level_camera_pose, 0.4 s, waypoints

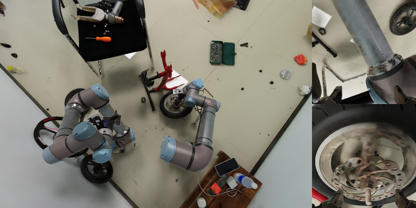R 124 1188 300, -41 90 -12, -42 -30 -85, 88. L -322 835 140, -21 63 75, -96 -28 -3, 88. Camera 1334, -4 98 21, 100 4 0
R531797325459590488458470415088 L420709285479563575404472497088

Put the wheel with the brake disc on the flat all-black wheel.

R531797325458590488458469415048
